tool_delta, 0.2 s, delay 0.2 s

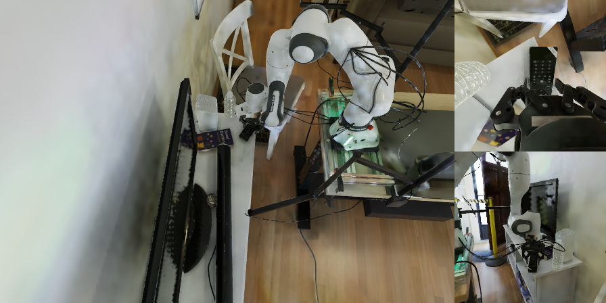R 128 1297 797, 0 100 -2, 83 -1 -55, 72. Camera 1309, 0 89 45, 100 0 0

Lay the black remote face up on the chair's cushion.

R504498502501502500442
